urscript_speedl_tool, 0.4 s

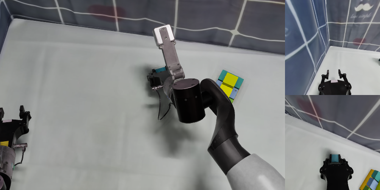R 50 1044 479, -18 76 62, 96 0 29, 29. L -311 979 341, -10 50 86, 99 0 11, 42. Camera 1068, 0 93 37, 100 0 0

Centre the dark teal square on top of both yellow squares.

speedl(in_tool([0.034, 0.000, -0.038, 0.00, 0.00, 0.00]), a=5) # right
rq_move(181) # right
speedl(in_tool([0.000, 0.000, 0.000, 0.00, 0.00, 0.00]), a=5) # left
rq_move(105) # left
